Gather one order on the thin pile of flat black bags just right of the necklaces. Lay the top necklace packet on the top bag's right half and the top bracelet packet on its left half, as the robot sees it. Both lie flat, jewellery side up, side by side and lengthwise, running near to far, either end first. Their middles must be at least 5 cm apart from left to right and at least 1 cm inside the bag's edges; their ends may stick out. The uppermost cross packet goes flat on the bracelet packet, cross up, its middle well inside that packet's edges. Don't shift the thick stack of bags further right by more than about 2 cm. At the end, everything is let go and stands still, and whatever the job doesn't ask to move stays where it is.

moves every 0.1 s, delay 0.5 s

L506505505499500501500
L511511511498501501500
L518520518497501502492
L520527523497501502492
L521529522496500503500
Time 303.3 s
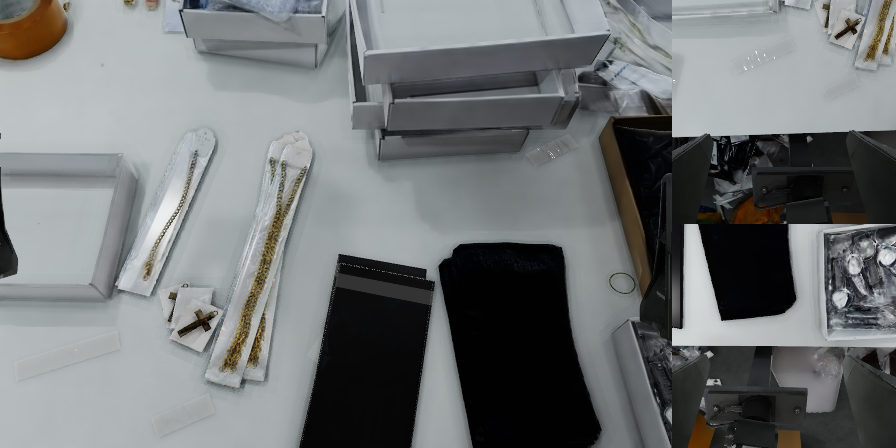C562 R568604287502589545600499497087 L431603295501588548600501496087

L520530521496499503495
L520530522497499503495
L520531522497499503500
L520532522497499503494
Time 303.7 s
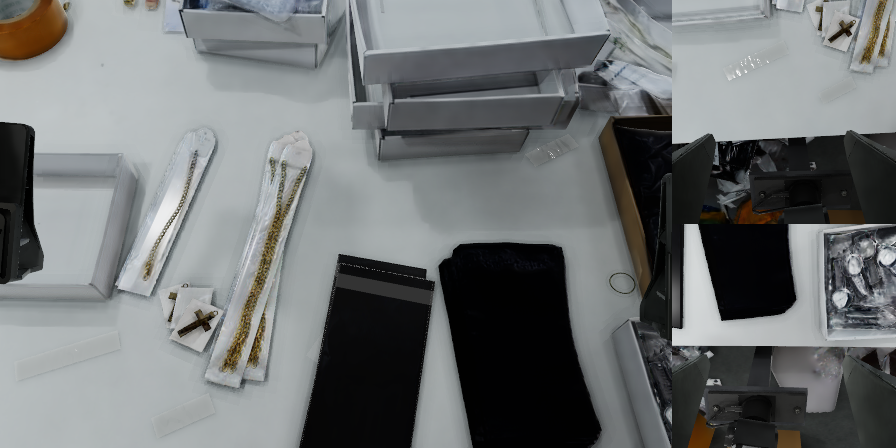C562 R568604287502589545600499497087 L435607298501588547600502493082

L520532522497499503494
L520532521497500503500
L521532521496500503494
L521532522497500503495
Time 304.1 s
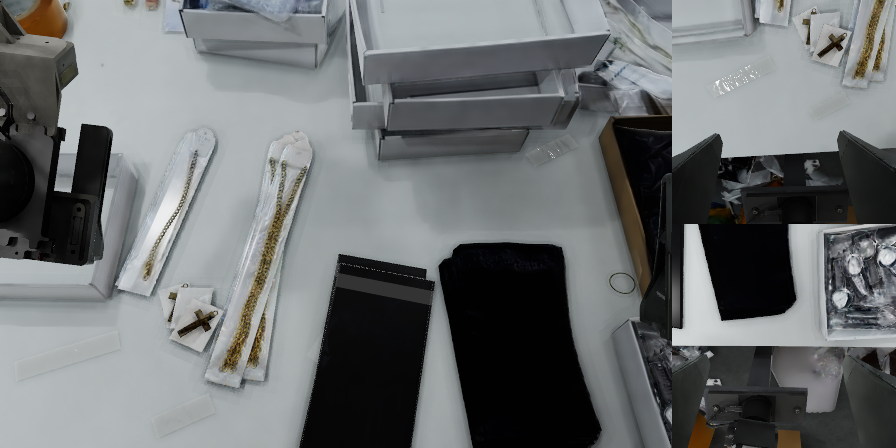C562 R568604287502589545600499497087 L443617305500590543599505490075

L522533523497500503500
L521532522497500503494
L522532522497500504494
L522530525498500503500
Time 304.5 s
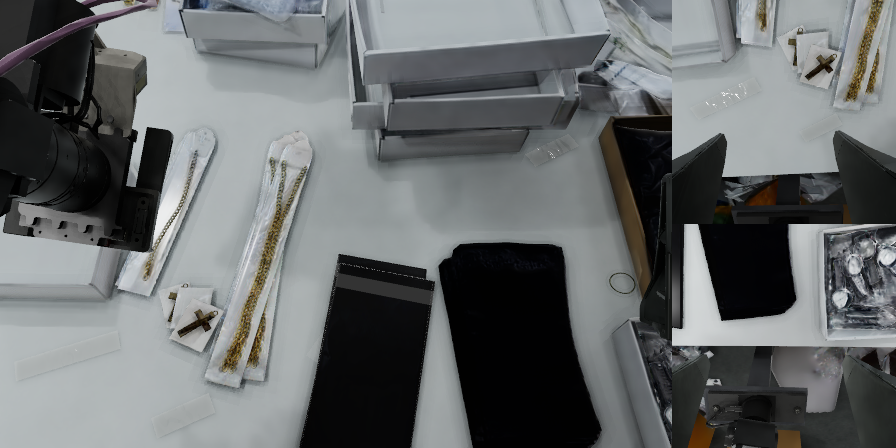C562 R568604287502589545600499497087 L450628312498592539599507489068

L523526528500500503500
L523523530501500502500
L524522530502501502500
L525523530501501502500
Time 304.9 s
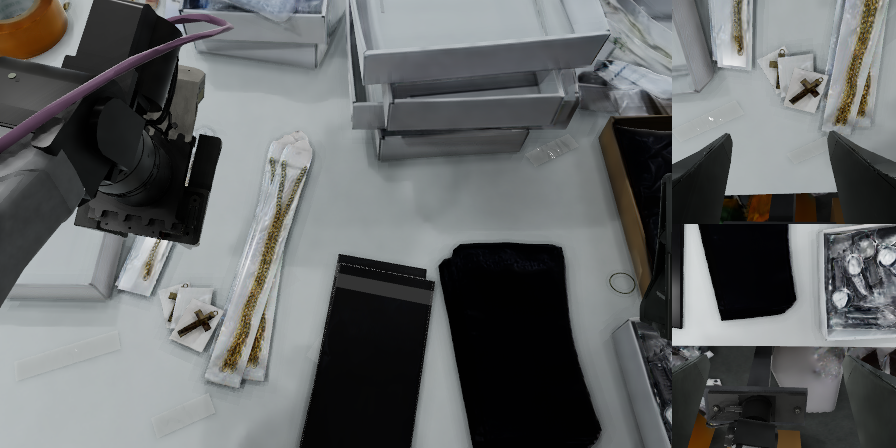C562 R568604287502589545600499497087 L457640318496594533599509486061

L524523528501501502500
L522521526501500502500
L518516522
L515511520502500501500
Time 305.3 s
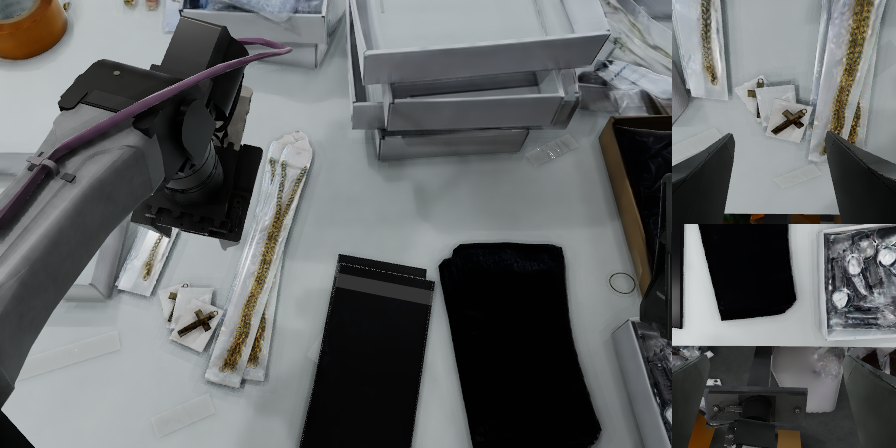C562 R568604287502589545600499497087 L464651324493596528598512484059

L512508517
L511506515502500501500
L510506511
L509505510501501501500
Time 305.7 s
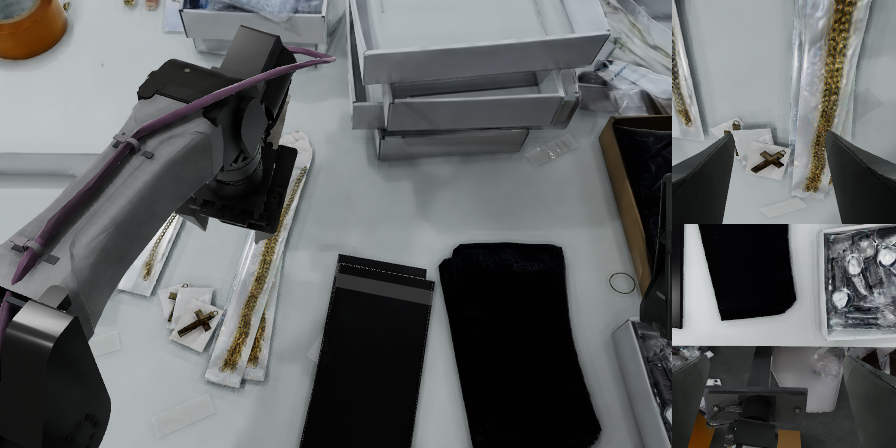C562 R568604287502589545600499497087 L471661331491596525597514482059

L508505509
L508504510
L508505509501500501500
L508504509
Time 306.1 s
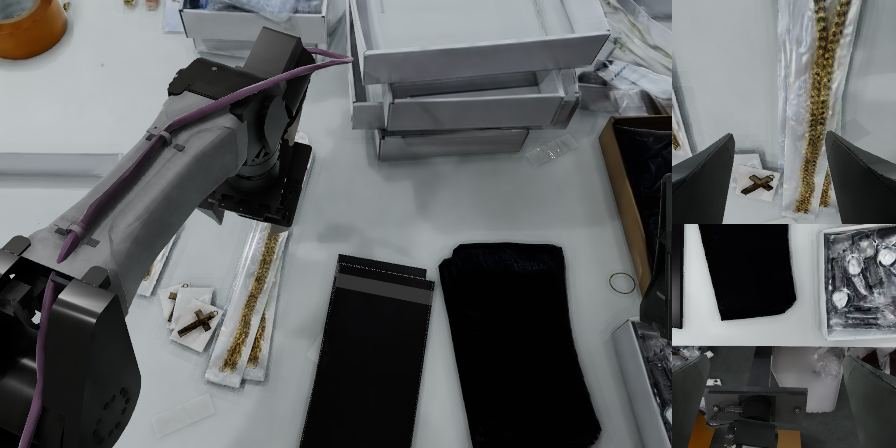C562 R568604287502589545600499497087 L474665335490596525597515482059

L506502507
L504500506
L503498505
L503498505
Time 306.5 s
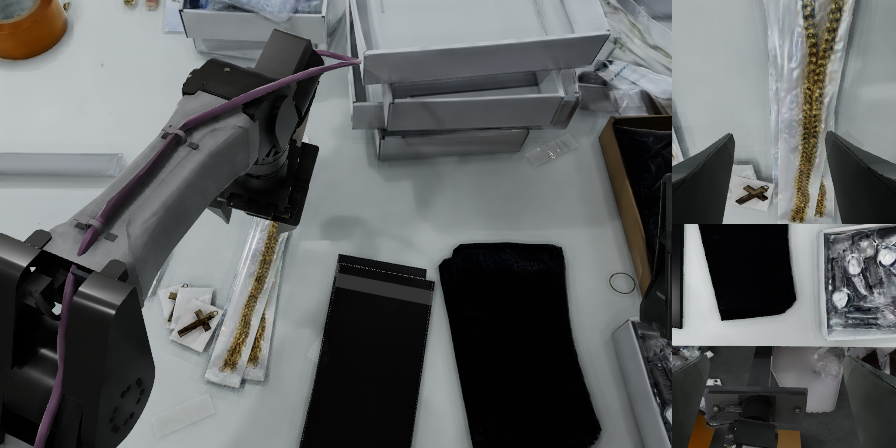C562 R568604287502589545600499497087 L475667337490596525597515481059

L504498505
L503499504
L502501502
hold
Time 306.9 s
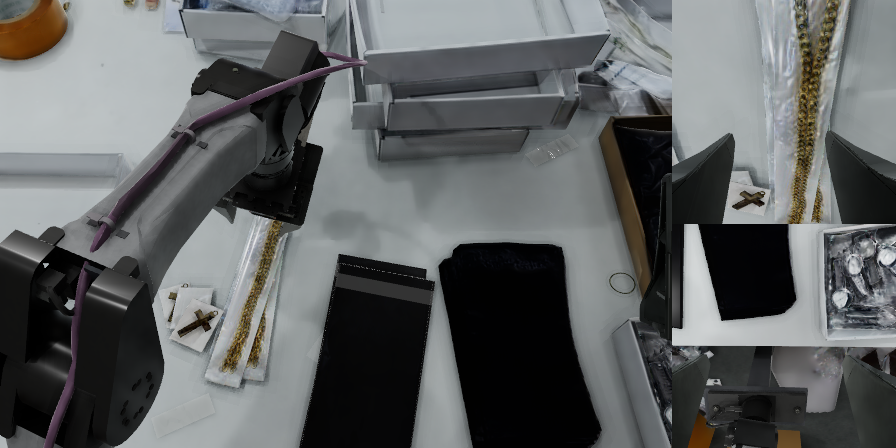C562 R568604287502589545600499497087 L476668337489596524597515481059

hold
hold
hold
hold
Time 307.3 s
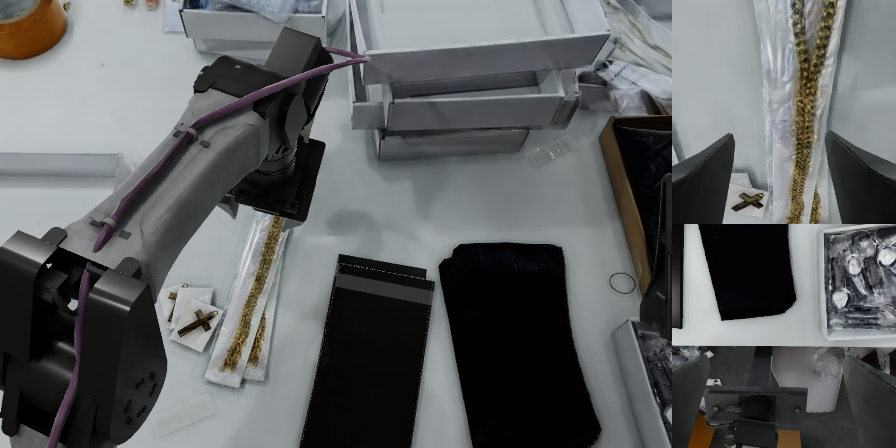C562 R568604287502589545600499497087 L477667338489596526597516482059

hold
L502504495499501501500
L503508490499502501500
L504512485498503501500
L503513481497503501500
L502502488
L501498494501501499500
L500498497501501499500
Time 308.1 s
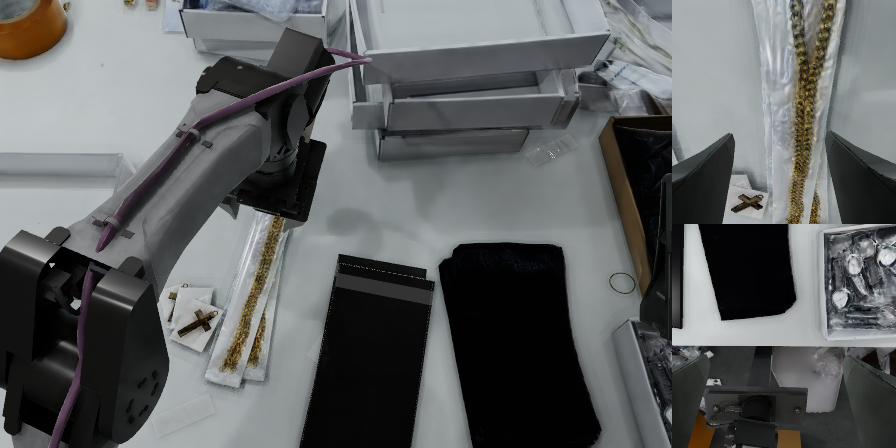C562 R568604287502589545600499497087 L477668339489596526597516482059

L498500496
L498501496500501500500
L498502496499501500500
L499503496
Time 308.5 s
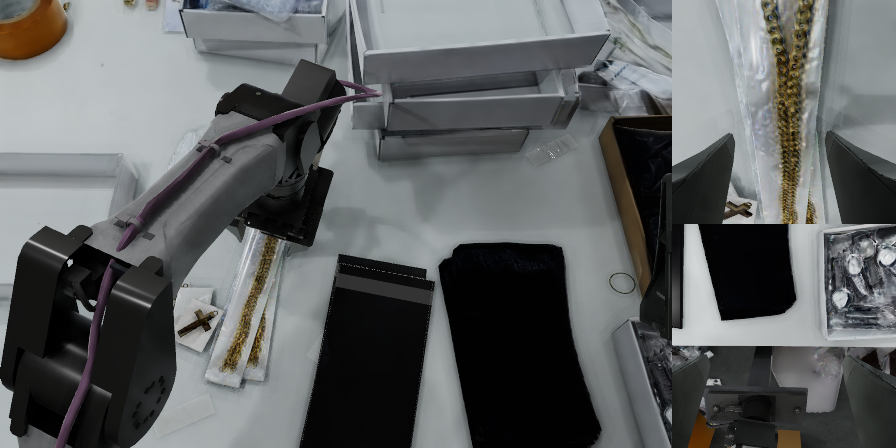C562 R568604287502589545600499497087 L479675334487597521596518478059

L498506495498500500500
L498508495
L498507495
L498507495
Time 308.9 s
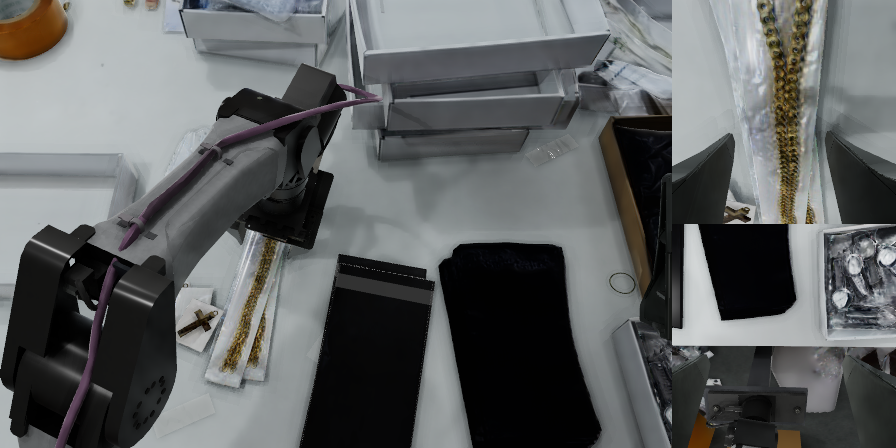C562 R568604287502589545600499497087 L478676334487597521596518478059

L498507495
L498507495
L498507495
L499506496
L498506496
L498506496
L499505496
L498506496
L499505496
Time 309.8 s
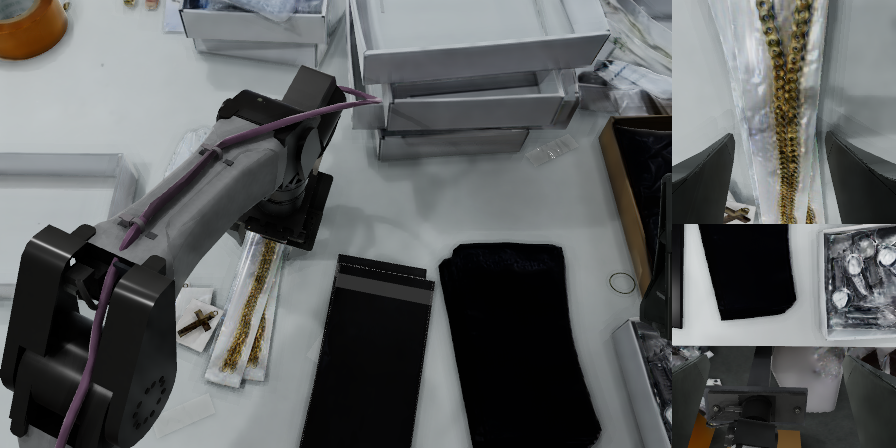C562 R568604287502589545600499497087 L478676333487597521596518478059

L498505496
L499506496
L499505496
L498505496
L499505496
L499503497
L499503497499501500494
L499503497499501500494
L498503497499500501488
L497503497499500501488
L497502498499500501488
L496502498499500501493
L496502498499500501494
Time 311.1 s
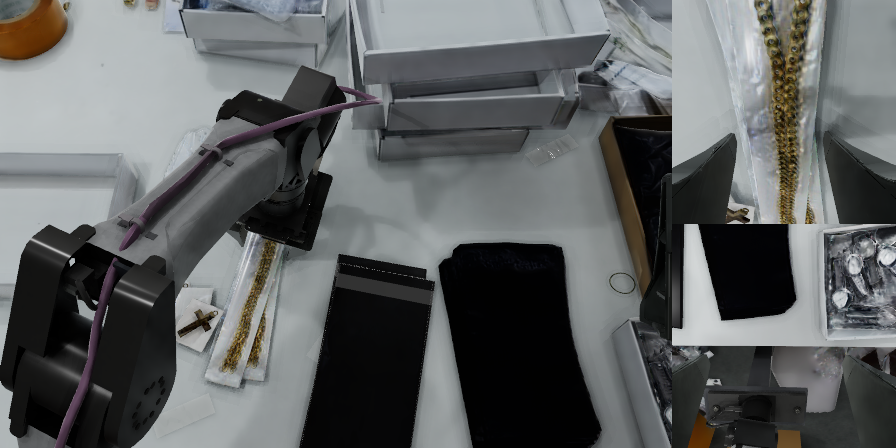C562 R568604287502589545600499497087 L479677333487597521596517478055

L497502498499500501494
L497502498499500501494
L498502498499500501504
L498502498
